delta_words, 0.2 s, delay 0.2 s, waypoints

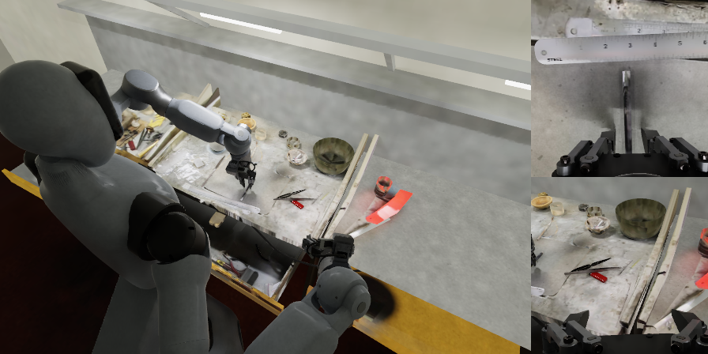R 172 768 467, 10 60 79, 99 1 -13, 90. L -76 993 849, 6 99 13, -93 0 38, 29. Camera 1009, 0 74 67, 100 0 0

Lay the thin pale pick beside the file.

L right 2 up 38 away 32 tipaway 0 open 1
